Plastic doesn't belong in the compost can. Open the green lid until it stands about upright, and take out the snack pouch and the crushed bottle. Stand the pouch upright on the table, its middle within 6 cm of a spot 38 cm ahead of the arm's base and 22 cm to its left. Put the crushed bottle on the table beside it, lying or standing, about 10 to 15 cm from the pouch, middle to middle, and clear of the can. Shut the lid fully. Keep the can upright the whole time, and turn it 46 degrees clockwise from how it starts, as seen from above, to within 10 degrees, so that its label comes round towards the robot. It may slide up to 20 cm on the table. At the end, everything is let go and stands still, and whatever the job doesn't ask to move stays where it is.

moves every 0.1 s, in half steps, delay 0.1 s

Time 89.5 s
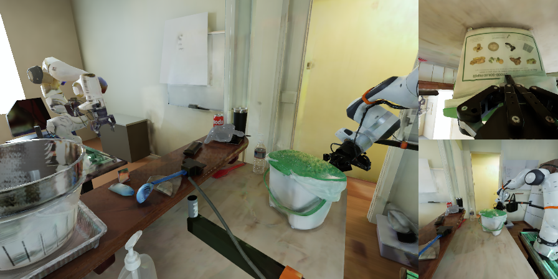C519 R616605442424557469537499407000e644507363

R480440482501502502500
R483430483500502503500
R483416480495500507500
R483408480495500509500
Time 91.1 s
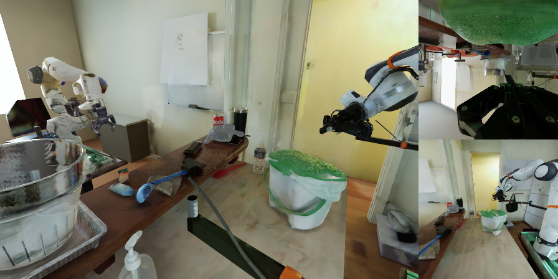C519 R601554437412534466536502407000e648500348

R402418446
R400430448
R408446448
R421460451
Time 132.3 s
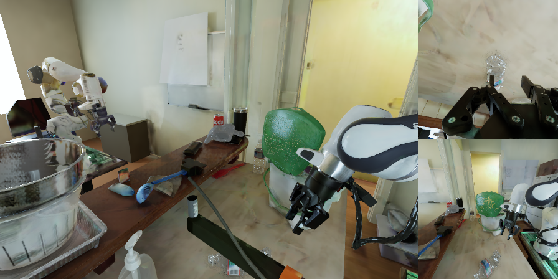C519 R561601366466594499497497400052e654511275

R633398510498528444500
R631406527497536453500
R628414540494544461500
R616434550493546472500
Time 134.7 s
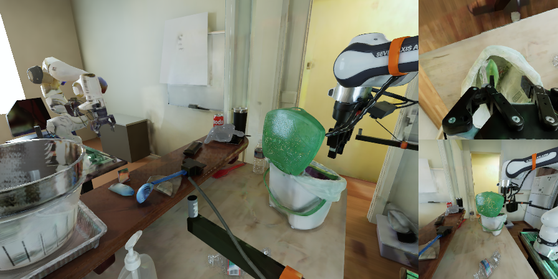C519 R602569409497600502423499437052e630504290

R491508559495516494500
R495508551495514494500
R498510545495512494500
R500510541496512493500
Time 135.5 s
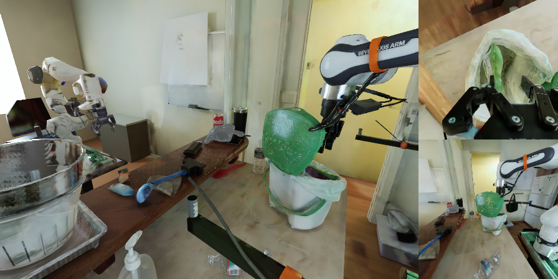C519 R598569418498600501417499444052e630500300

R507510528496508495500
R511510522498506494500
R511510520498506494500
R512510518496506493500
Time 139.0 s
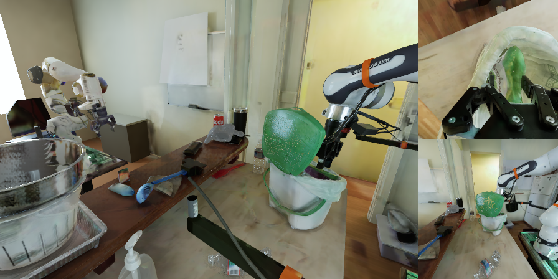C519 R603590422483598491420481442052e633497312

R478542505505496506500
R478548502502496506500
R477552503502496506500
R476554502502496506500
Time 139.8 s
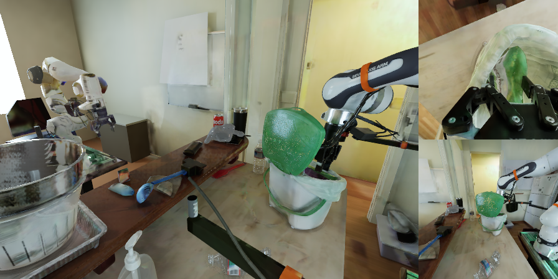C519 R602591423482598492421481442052e633497312

R472570500
R472570500
R472570500501496504460
R472570500501496504460
R473566499501496504460e505498522
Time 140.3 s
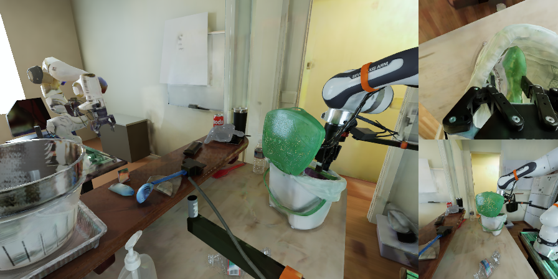C519 R602591422482598492421481442045e633497312

R477570501501498504460
R478574502501498504470e506496529
R481576502501498504479
R484578503500498503488e507496531
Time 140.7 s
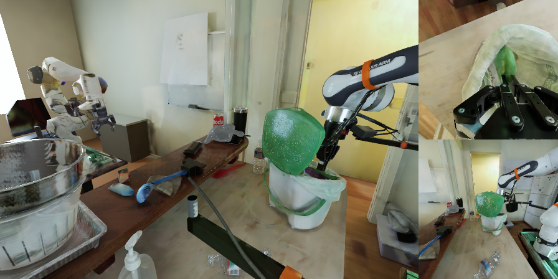C519 R601589422482598493421481441003e633497311

R483578501
R484578500e507496531
R484576500
R484574500
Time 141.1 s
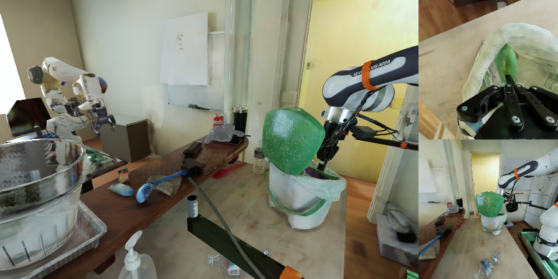C519 R601589422482598493421482441000e633498310

R484574500
R484572500
R484572500
R484572500
R484572500
R484572500
R484572500
R484572500
R484572500
R484572500
R484572500
R484572500
R490532498
R495492497
R495454497499498498540
R495416497501498494540
R488380502506498482540
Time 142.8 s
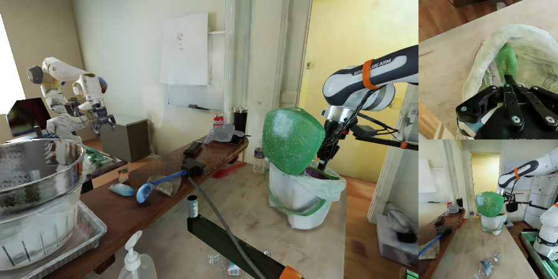C519 R601586422483598493422482441012e632498309

R483360504513500471540
R481394502511500475535
R483438501507500484527
R488476502502500493518
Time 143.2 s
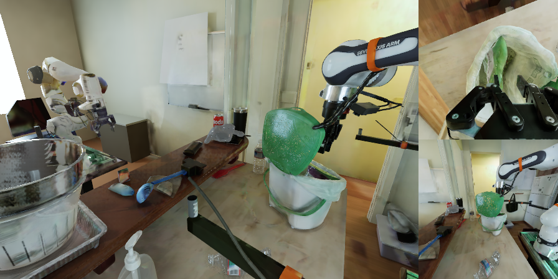C519 R600570422493600498421493440042e631498306

R497496505499500496509
R495500507
R495500507
R492500506
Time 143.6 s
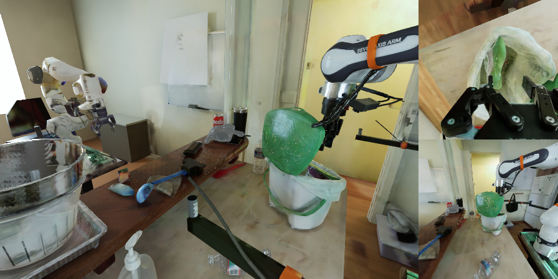C519 R600569421495600499420495440056e631499305

R494498505
R495498504
R498498504
hold
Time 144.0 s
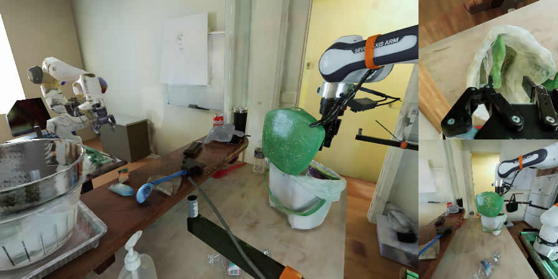C519 R599569422495600498421495440056e631498306

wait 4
R502498499e502500496
R502494496e508500494
R502486493503500500500e518498490
R501478492504500502500e533498486
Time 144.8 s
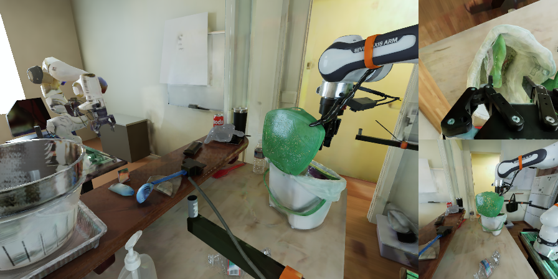C519 R599568422496600498420495440056e632498307

R501470489505500503500e549496483
R501468486507500505500e563496485
R503468485507500505500e572496487
R503472487507500505500e580496494
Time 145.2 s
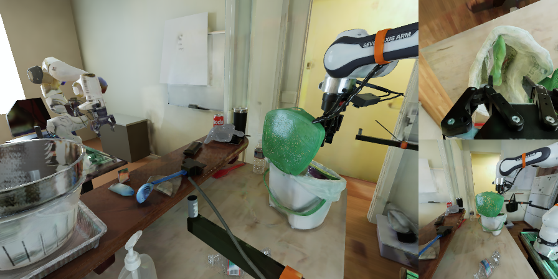C519 R600564421496600500420497440056e637498306

R503478487507500505500e585498500
R501488492504500505500e590500509
R499498496502500506500e592500520
R496508498501500507500e589502530
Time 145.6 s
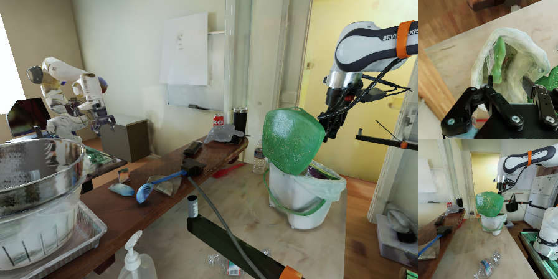C519 R601560420496600503420498440056e649497307

R494520502499500506500e586504538
R490530503e581506545
R484538506497498505500e575508550
R481546505495498504500e567508553
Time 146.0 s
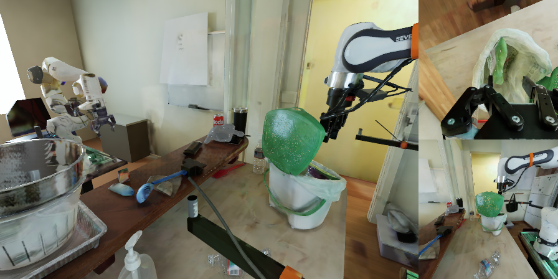C519 R602561421496600502420498441056e658497312

R478550505495498504500e559510555
R478552505e550510552
R476550502497498503500e542510545
R477544498e533510537
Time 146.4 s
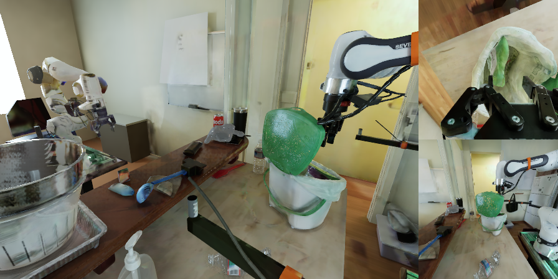C519 R601566423497600499419497441056e665498319

R479536497e527508527
R483526496499496506500e522506518
R485520494499496506500
R485518494499496506500
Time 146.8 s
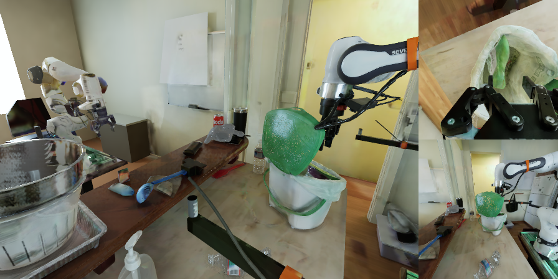C519 R600569423498600498419497441056e667499323

R485516494499496506500
R486516496499498506500
R488514495
R493510495
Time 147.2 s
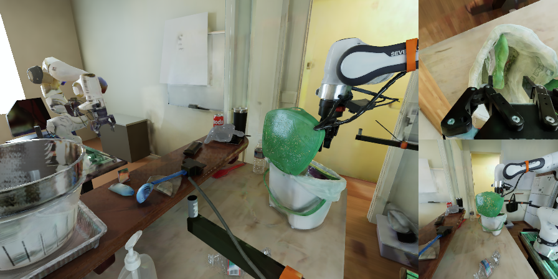C519 R599571423497600497420496440056e667499324

R498504494
hold
hold
hold
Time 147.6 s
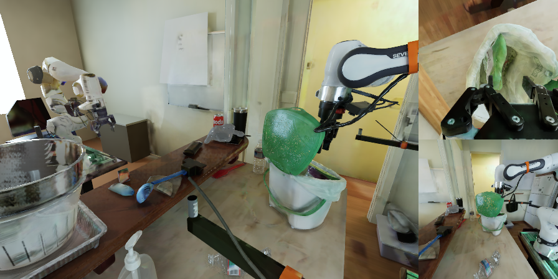C519 R599571422495600497420494440056e669499324

hold
hold
hold
R505530503502506496488
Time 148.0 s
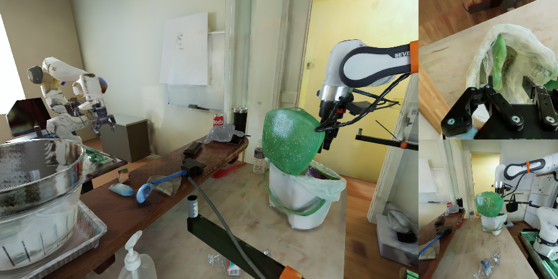C519 R599571422495600498420494440056e669499324

R511560504502512493488
R515580503502516493491
R515592503501514494500
R514590504501510494500
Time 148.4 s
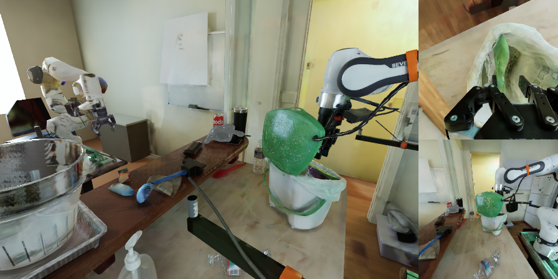C519 R599579422497600499417497444044e669499324

R512568505500506497500
R509558505
R511550507
R511546507
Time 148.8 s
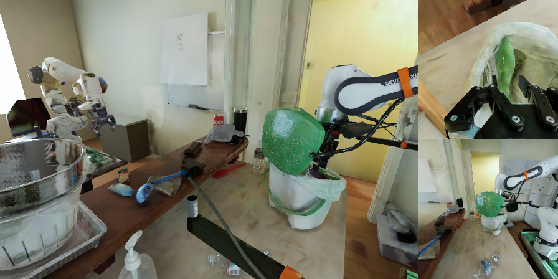C519 R600589422497600499416497446044e668499324

R511542507
R510530510
R512526508
R512524508
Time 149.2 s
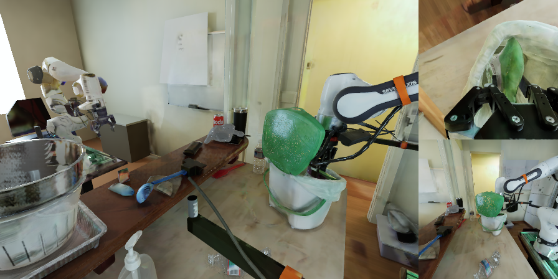C519 R599595421497600499416497446044e667499325

R510524510
R510522510
R510522510
R510522510
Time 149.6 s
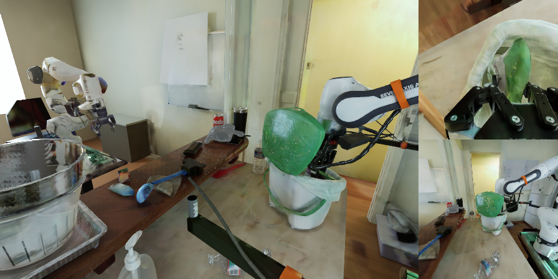C519 R599597421497600499415497447044e667499326

R512520508
R512514508
R512510508
R512506508500500497460
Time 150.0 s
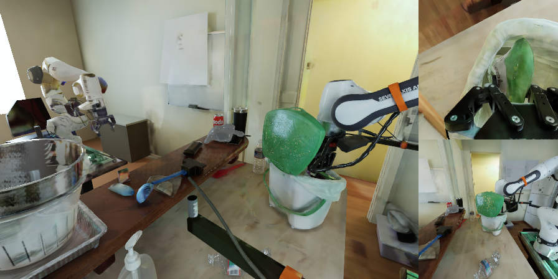C519 R599599422497600499415497447044e666498326

R512506508500500497460
R512506508500500497460
R505506503499500498464
R500506500497500500468
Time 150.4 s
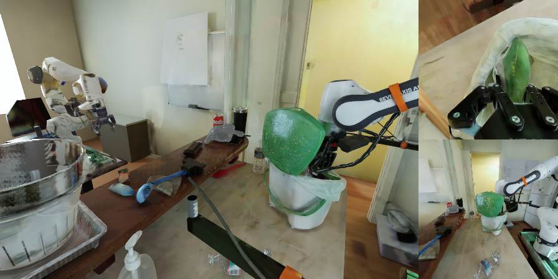C519 R601599423498600501415499447030e666498326

R500508500496500498473
R500506500496500498473
R500506500497500500473
R502506499
R500506497
R500506497
R500506497
R500506497
R500506497
R500506497
R500506497
R500506497
R500506497
R500506497
R500506497
R500480497
R500456497
R502422499
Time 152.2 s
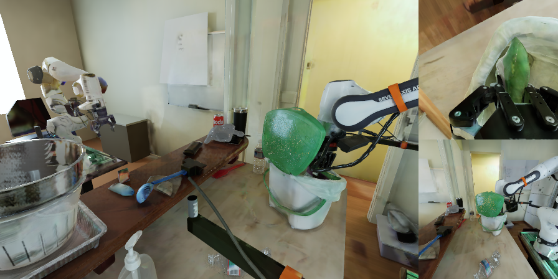C519 R601599423498600501415499447027e666498326

R504392499
R509358498
R515336496
R519326495
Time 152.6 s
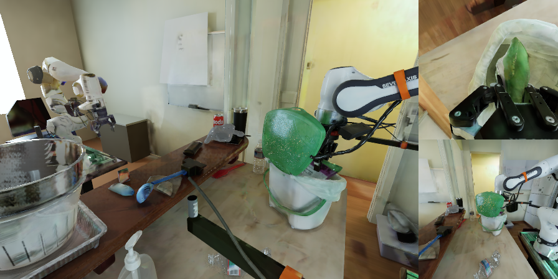C519 R601587424499600500415500447027e667499324

R521322493
R519326492
R520330489
R523348471
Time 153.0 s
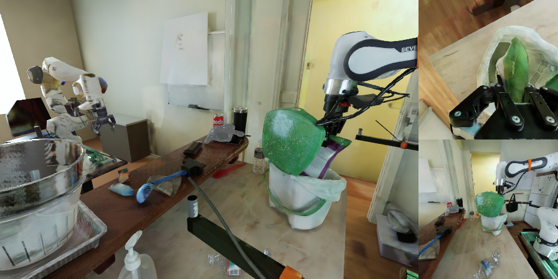C519 R604563424498600501415499448027e670500322

R526366456
R529402432
R534430415
R537452410
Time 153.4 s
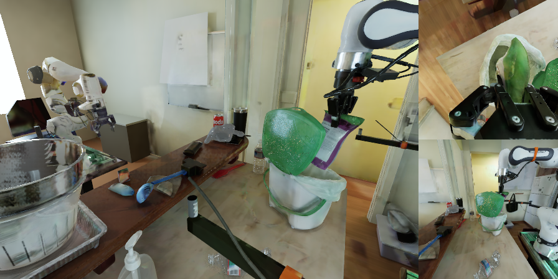C519 R607545417499600500415499447027e673501319

R530470429
R528482433
R527490439
R526494440
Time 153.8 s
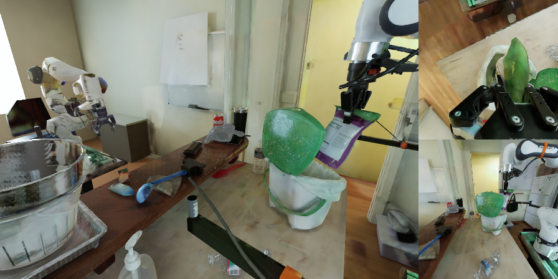C519 R610541408498600499416498446027e678503315

R525492446
R523492453
R523492458
R521494462
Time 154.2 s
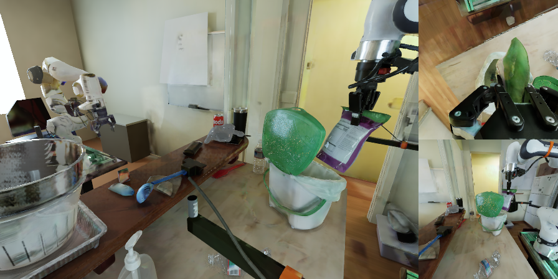C519 R612541403497600499416497446027e681505312

R520494465
R519494466
R519492466
R518492472
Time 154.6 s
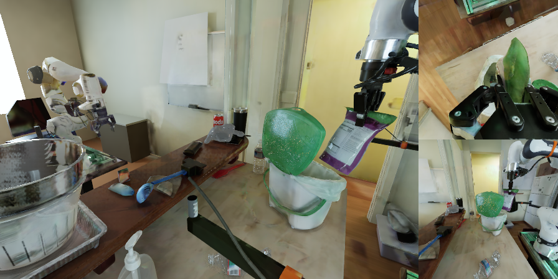C519 R613541400497600499416497446027e683506310

R515494477
R514494483
R513494484
R513494487
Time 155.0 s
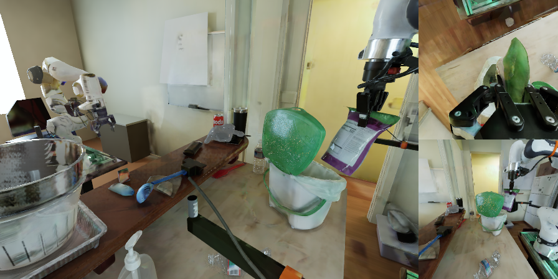C519 R613541399497600499416497446027e684507309

R513494487
R511494488
R508496494
R506498498
